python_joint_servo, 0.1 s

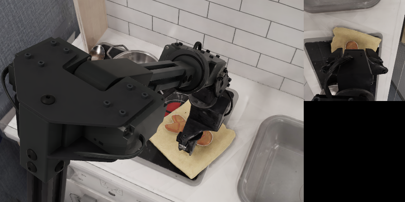R joints -8 20 22 1 49 84, 311 -40 27, -4 1 -100, -100 4 4, 55. Camera -4 -128 598, 49 26 -83, 46 -89 0
arm.servo_j([-0.132, 0.344, 0.388, 0.025, 0.858, 1.458])
arm.gripper.move(0.055)

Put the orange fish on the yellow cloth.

arm.servo_j([-0.132, 0.250, 0.352, 0.020, 0.954, 1.461])
arm.gripper.move(0.056)
